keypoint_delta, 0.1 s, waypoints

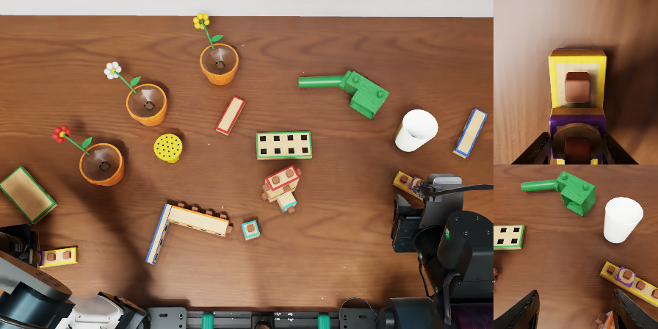R 279 680 181, -1 58 81, 100 0 1, 46. L -439 865 108, 0 100 0, -14 0 99, 30. Camera 901, 0 94 34, 100 0 0

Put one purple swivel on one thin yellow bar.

R500499501496499499505501498 L500499500496499518501500483
